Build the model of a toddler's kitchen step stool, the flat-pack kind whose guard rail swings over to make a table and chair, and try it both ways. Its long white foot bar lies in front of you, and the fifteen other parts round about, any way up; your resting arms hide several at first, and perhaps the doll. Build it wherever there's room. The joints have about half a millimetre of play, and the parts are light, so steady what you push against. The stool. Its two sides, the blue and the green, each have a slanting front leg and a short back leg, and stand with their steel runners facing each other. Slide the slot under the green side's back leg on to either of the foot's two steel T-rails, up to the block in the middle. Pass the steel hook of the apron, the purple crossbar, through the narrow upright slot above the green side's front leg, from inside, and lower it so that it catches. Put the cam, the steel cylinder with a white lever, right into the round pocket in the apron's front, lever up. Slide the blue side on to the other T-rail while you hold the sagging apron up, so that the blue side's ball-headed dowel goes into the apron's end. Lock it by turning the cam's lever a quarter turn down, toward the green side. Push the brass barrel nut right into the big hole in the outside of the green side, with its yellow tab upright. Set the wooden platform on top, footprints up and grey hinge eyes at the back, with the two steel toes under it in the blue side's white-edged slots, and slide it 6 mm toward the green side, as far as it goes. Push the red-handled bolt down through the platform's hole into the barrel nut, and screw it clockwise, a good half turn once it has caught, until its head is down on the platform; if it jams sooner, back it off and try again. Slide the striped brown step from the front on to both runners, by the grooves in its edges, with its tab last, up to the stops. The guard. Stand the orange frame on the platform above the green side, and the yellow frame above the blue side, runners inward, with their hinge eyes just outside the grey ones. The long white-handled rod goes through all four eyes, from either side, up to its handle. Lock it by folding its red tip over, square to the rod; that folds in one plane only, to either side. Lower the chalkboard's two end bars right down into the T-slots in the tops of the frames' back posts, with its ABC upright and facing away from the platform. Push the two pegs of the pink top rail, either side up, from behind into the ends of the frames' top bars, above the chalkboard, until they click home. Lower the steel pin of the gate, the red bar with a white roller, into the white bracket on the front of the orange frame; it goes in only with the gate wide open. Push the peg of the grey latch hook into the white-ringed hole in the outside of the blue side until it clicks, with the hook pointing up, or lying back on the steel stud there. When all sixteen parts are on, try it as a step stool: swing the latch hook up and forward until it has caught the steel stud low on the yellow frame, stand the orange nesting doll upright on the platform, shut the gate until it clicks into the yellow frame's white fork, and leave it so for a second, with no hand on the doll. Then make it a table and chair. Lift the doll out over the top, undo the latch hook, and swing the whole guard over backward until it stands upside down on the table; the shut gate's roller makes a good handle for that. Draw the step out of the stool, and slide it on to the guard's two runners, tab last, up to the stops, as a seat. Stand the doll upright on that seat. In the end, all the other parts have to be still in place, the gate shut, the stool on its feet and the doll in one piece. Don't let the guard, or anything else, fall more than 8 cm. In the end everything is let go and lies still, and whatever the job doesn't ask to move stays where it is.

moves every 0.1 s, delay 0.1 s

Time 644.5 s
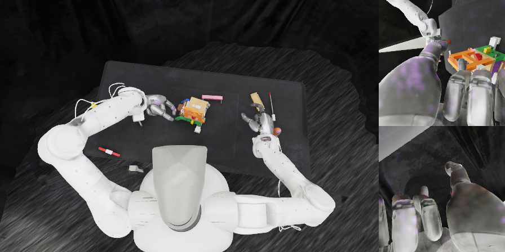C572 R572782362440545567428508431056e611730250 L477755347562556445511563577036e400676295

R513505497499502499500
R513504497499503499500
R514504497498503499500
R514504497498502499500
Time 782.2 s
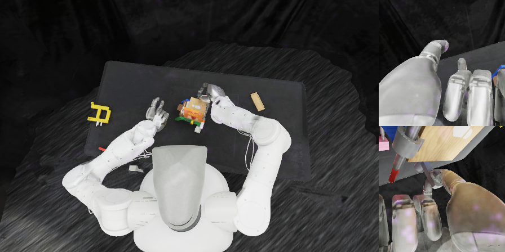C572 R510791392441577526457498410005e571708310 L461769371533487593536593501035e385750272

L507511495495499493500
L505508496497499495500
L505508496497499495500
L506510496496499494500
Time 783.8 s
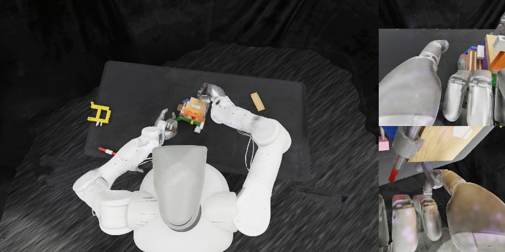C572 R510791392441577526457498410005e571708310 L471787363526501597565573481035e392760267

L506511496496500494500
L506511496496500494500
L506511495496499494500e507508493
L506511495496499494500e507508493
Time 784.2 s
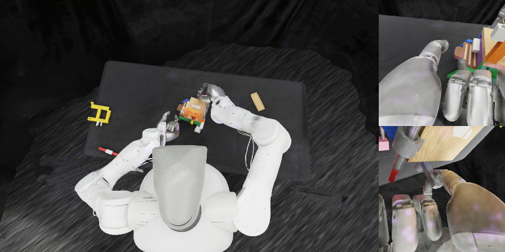C572 R510791392441577526457498410005e571708310 L474791361526505597572566477035e393761266

L506511495496499495500
L505510496496499495500
L504508497497499496500
L504507498498499496500
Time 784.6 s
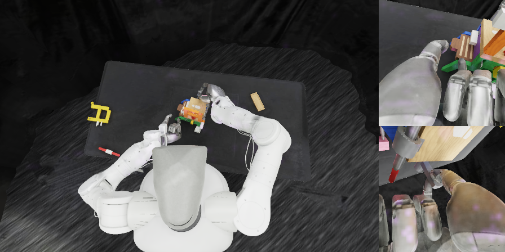C572 R510791392441577526457498410005e571708310 L476796359525509596576559475035e395764264

L504507498498500496500
L503507498498500497500
L503507498498499498500
L503506497498499498500
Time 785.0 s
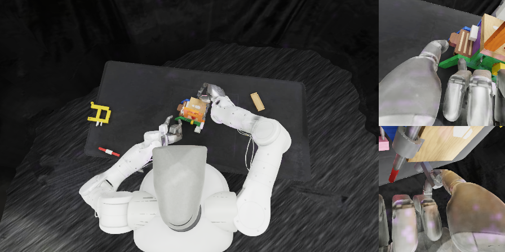C572 R510791392441577526457498410005e571708310 L478799358525511596579555473035e396765263

L503505498498500497500
L502505499498500497500
L502504499
L502503498499500499500
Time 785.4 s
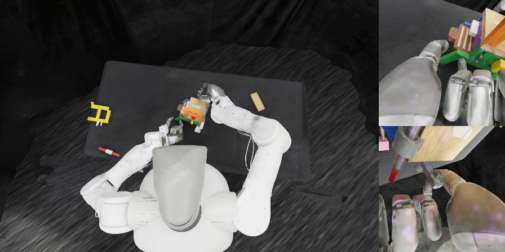C572 R510791392441577526457498410005e571708310 L479801357525513596581551472035e397765263

L502503498499500498500
L501504499
L501503499499499499500
L501502499
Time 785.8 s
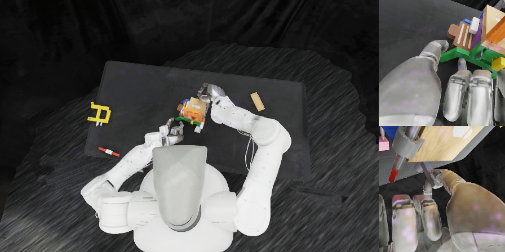C572 R510791392441577526457498410005e571708310 L479802356525514596582549472035e398766262

L501502500500500499500
L501503500499500498500
L502503499
L502503499
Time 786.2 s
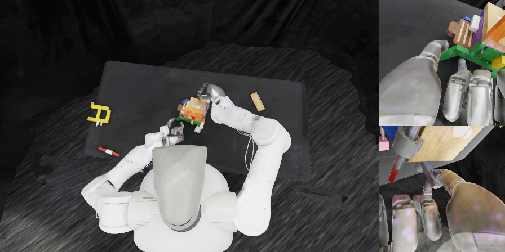C572 R510791392441577526457498410005e571708310 L480803356525515596583548471035e398766262

L501503499499500499500
L501503499
L501503499499500498500
hold
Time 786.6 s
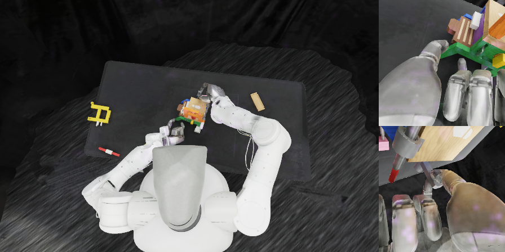C572 R510791392441577526457498410005e571708310 L480805356525516596584546471035e398767262

hold
hold
hold
L501502503
L501505506501499500500
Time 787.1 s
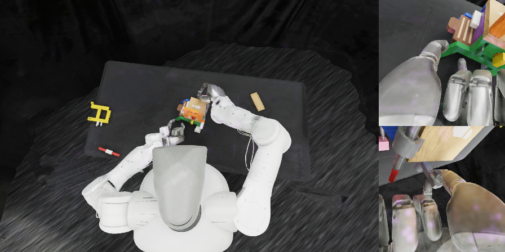C572 R510791392441577526457498410005e571708310 L480805356525516596584545471035e399767262

L502506507
L502505506
L502504506
L502504505
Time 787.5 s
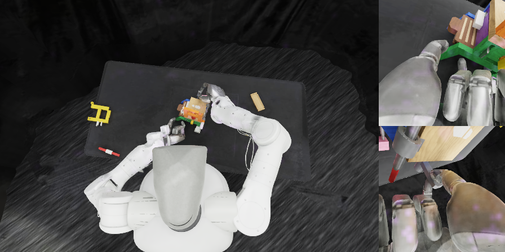C572 R510791392441577526457498410005e571708310 L481808358524515596585545472035e401768263

L502503505
L501503504
L501503504
L501502502
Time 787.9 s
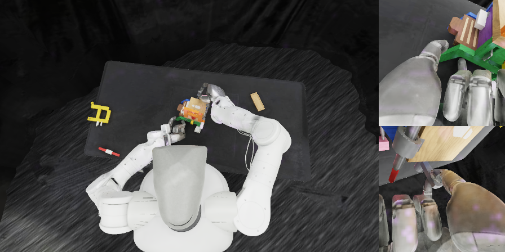C572 R510791392441577526457498410005e571708310 L481809360524515596585545472035e402768265

L502502502
L502502502
L501502503
L501502503
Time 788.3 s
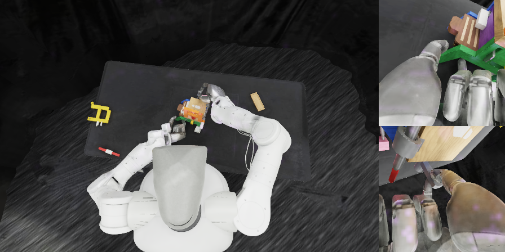C572 R510791392441577526457498410005e571708310 L482810362524515596585545472035e403768265

L501502503
L501503502
L501503502
L501502502500500500494
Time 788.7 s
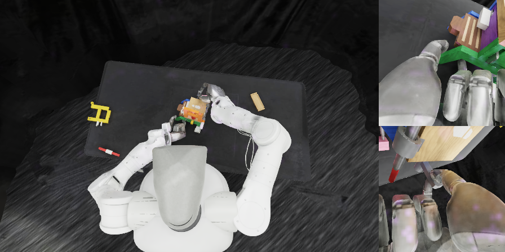C572 R510791392441577526457498410005e571708310 L482811363524515596585545472035e404768266

L501502502500500500494
L501502502500501500489
L501502502500501500493
L500502501500500500495
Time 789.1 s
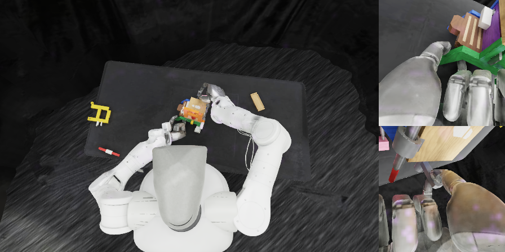C572 R510791392441577526457498410005e571708310 L482812364524515596585545472025e404769267

hold
L500500500500500500479
L501500500500500500480
L500500500500500500487
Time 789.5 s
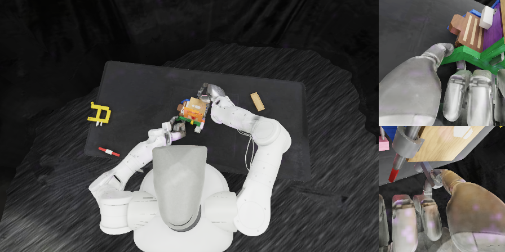C572 R510791392441577526457498410005e571708310 L482812364524515596585545472016e404769267

L500500500500500500487
L500500500500500500487
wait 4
R500500498501500498498
R499500497
R499500497501499498498
R499500497501499497498
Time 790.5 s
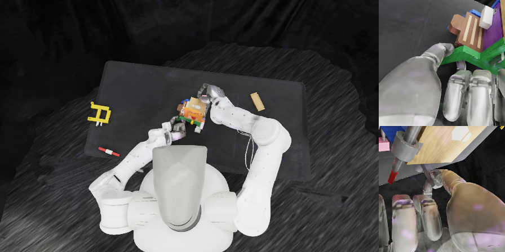C572 R510792391443578526458500409005e571708310 L482812364524515596585545472016e404769267

R499499497
R499499498501500498498
hold
hold
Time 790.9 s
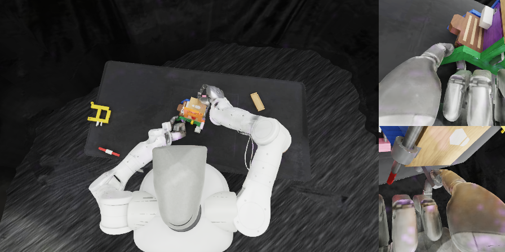C572 R510792390445579527458502409005e570706310 L482812364524515596585545472016e404769267

hold
hold
R500499500
R501499500
R501499500
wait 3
R500500499
R500500499
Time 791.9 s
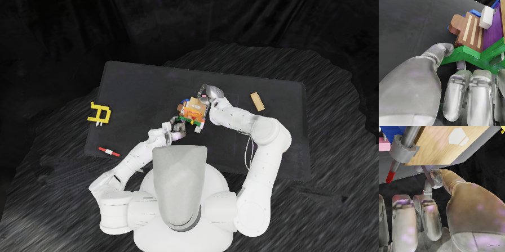C572 R510791390445579527458502409005e570706310 L482812364524515596585545472016e404769267

R499500498
R499500497
R499500497
R499500497
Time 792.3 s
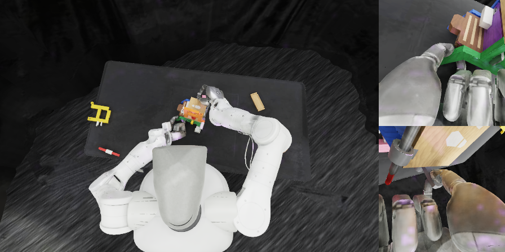C572 R509791389445579527458502409005e570706310 L482812364524515596585545472016e404769267

R499500496
R499500496
R499500496
R499500497
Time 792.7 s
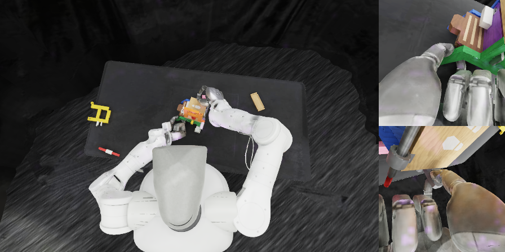C572 R509791388445579527458502409005e570705310 L482812364524515596585545472016e404769267

R499500497
R499500497
R499500496
R499500496
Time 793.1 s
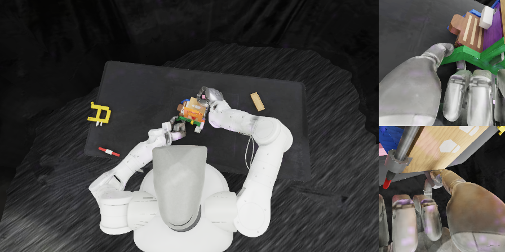C572 R509791387445579527458502409005e571705310 L482812364524515596585545472016e404769267

R499501497
R499501497
R499500497e505503498
R499500498e505503498
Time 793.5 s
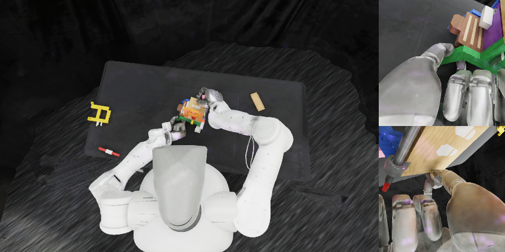C572 R508791386445579527458502409005e571705310 L482812364524515596585545472016e404769267

hold
hold
hold
R500501499499499500514
R500501499499499500510
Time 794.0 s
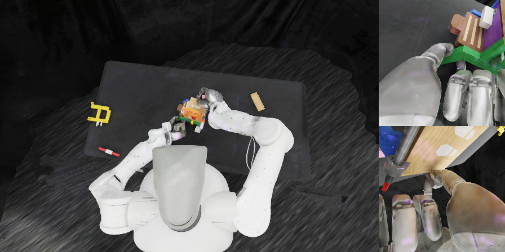C572 R508791385445579527458502409005e572705309 L482812364524515596585545472016e404769267

R499500499500500500505
hold
hold
hold
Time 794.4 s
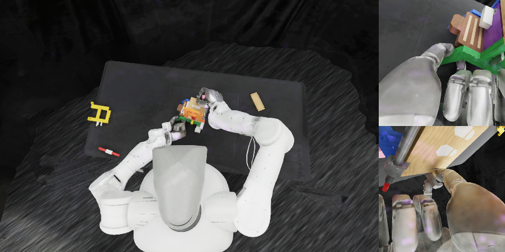C572 R508791385445579527458502409010e572705309 L482812364524515596585545472016e404769267

R501500499500500500519
R502500498500500500519
R504500499500500500510
R504499499
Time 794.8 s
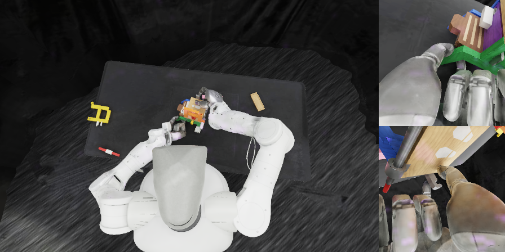C572 R508791385445579526459502409027e572705309 L482812364524515596585545472016e404769267

R503499499
hold
R502499501
R502499502
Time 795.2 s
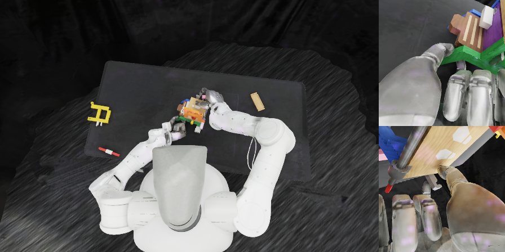C572 R509791384445579526459501409027e573705309 L482812364524515596585545472016e404769267

R501499502
hold
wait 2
L500500500500500500514
L500500500500500500509
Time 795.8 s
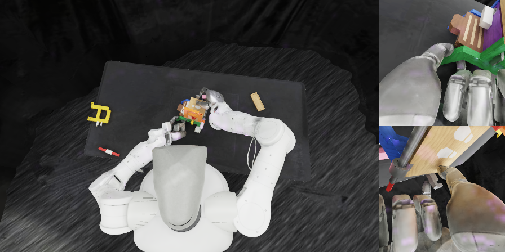C572 R509791384445579527458502409027e573705309 L482812364524515596585545472016e404769267

L500500500500500500507
hold
hold
hold
L500498498500500500518
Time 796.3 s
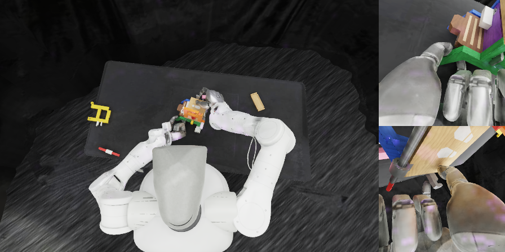C572 R509791384445579527458502409027e573705309 L482812364524515596585545472020e404769267

L500495496500500500518
L500497497500500500510
hold
hold
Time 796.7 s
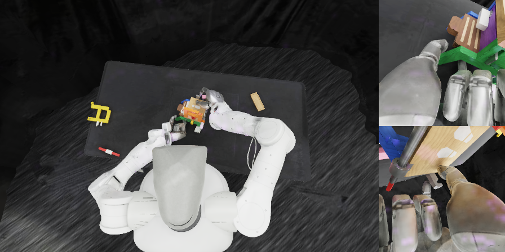C572 R509791384445579527458502409027e573705309 L482811363524515596585545472037e404768266

hold
R501498499 L499499497
R502495499 L499496494
R504493499 L497494492
R505491498 L497492490
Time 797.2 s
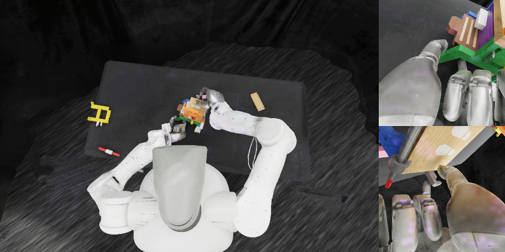C572 R510789384445579527458502409027e574704308 L482809361524515596585545472037e403768265

R505490498 L496492489
R503494498 L497495493
R503495498 L494496498501499501500
R503494498 L490493500503499502500
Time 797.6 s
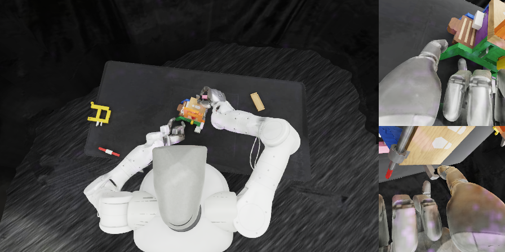C572 R511786383445579527458502409027e576701307 L481807358524514596585545472037e400767263

R504493499 L488492500504499502500
R504493499 L488493500503499501500
R502496499 L488495502503499501500
R501498499e506503498 L488495505504498502500
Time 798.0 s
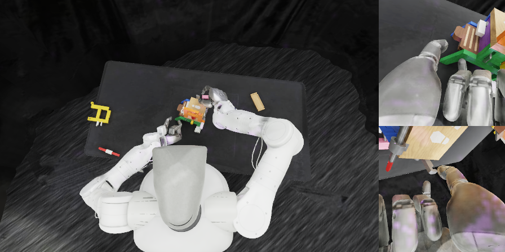C572 R512783383445579527458502409027e577699306 L476804358522510597584548476037e397765261

Re506503498 L488495506505498502500
R501500499 L488496506505499502500
R501499499 L488496506504499502500
L488495506504499502500
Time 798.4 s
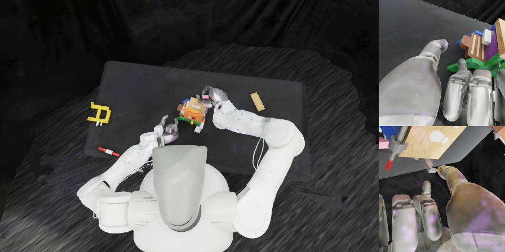C572 R513782383445579527458502409027e579699306 L471802361520504598583552481037e394764261

R501499499 L488495506504499502500
L492497505503499501500
L492497505503499501500
L490495506504498502500
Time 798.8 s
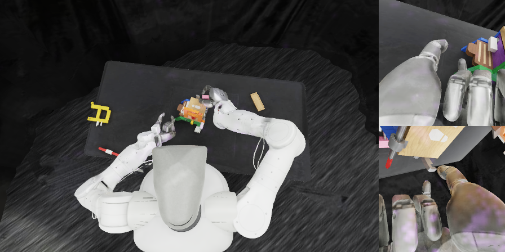C572 R513782383445579527458502409027e579699305 L467800363518499598582555485037e393763261

L489494507505498502500
L489494506505499502500
L488494506505499502500
L488495507504499502500
